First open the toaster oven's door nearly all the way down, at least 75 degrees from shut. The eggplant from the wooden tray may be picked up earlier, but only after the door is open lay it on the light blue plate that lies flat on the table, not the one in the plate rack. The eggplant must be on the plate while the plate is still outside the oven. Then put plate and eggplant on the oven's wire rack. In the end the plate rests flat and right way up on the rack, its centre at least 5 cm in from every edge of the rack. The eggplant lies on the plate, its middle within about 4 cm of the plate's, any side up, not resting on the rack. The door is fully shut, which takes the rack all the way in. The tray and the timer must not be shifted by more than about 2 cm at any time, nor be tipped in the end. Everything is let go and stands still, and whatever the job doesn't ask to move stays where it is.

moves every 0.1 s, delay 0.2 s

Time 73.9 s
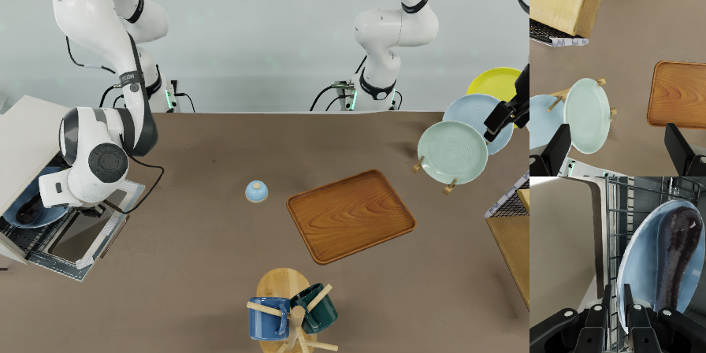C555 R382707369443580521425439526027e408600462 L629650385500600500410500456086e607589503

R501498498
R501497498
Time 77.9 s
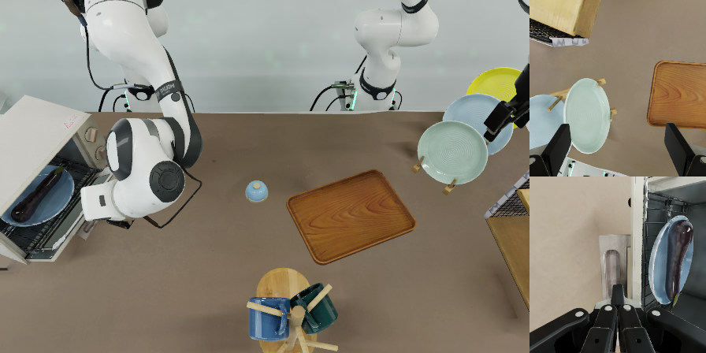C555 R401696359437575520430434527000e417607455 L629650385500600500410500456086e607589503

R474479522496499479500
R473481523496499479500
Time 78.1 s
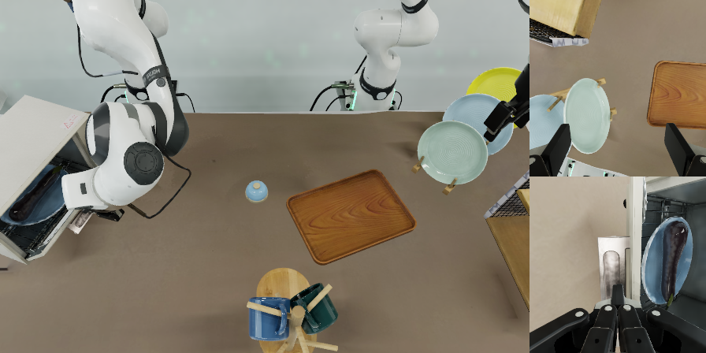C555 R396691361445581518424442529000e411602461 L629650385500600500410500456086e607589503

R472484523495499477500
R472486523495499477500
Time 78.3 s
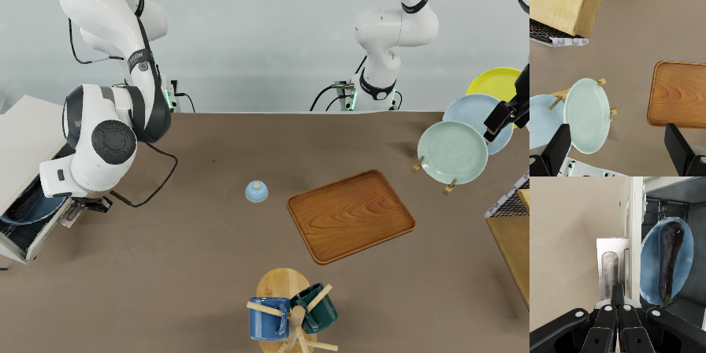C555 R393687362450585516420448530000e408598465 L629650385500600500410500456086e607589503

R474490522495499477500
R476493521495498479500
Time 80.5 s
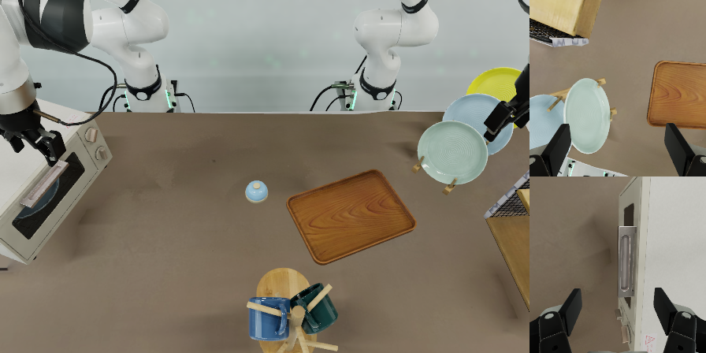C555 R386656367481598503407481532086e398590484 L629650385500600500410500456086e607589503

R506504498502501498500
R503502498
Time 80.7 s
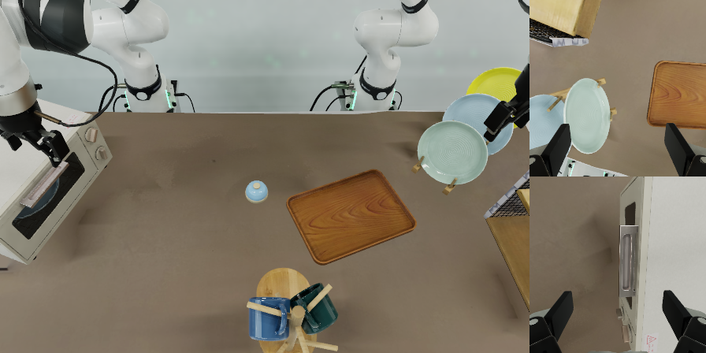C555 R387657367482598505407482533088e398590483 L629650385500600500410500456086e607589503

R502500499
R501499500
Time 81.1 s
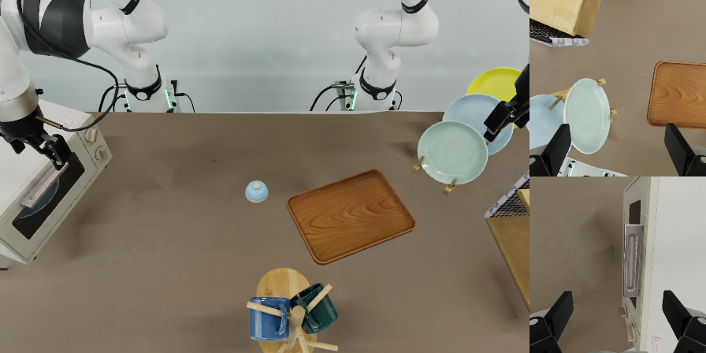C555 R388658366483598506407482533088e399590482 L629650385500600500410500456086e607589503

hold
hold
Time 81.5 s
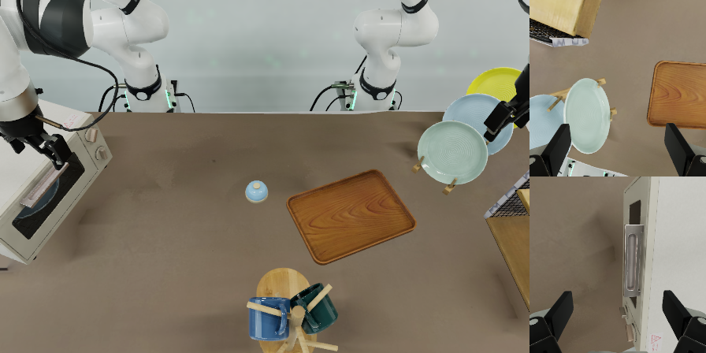C555 R388658366483598506407482533088e399590481 L629650385500600500410500456086e607589503

hold
hold
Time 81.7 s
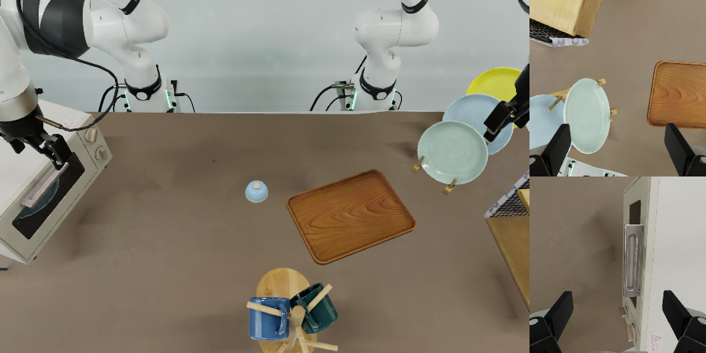C555 R388658366483598506407482533088e399590481 L629650385500600500410500456086e607589503

hold
hold
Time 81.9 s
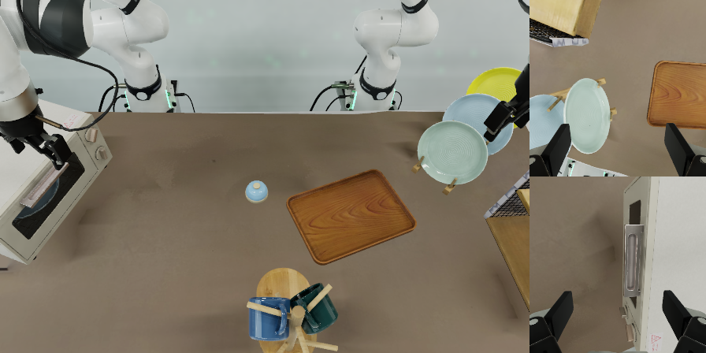C555 R388658366483598506407482533088e399590481 L629650385500600500410500456086e607589503

hold
hold
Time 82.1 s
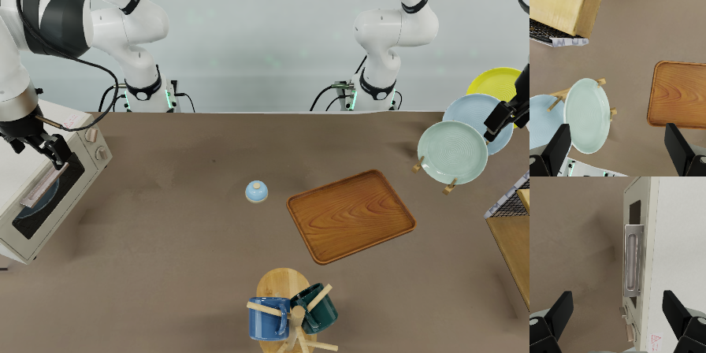C555 R388658366483598506407482533088e399590481 L629650385500600500410500456086e607589503

hold
hold
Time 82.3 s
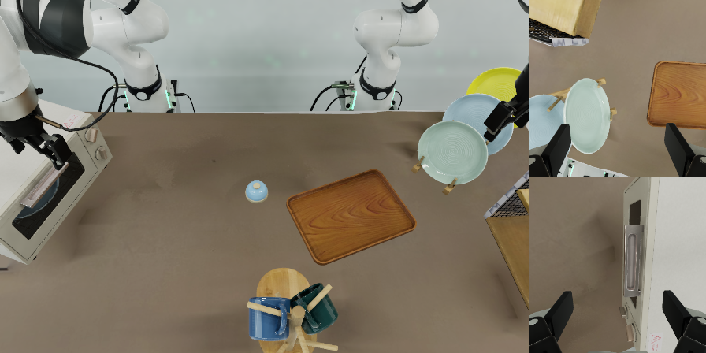C555 R388658366483598506407482533088e399590481 L629650385500600500410500456086e607589503

hold
hold
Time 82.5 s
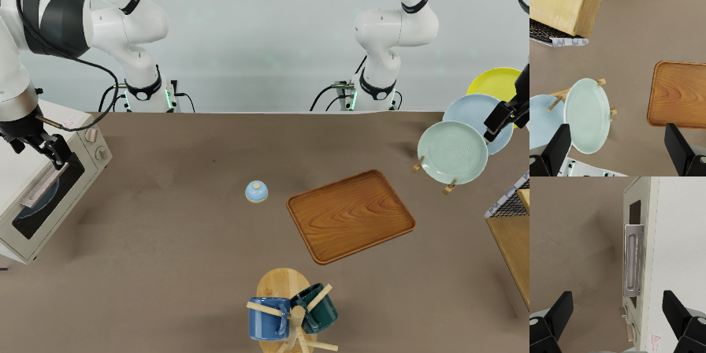C555 R388658366483598506407482533088e399590481 L629650385500600500410500456086e607589503

done
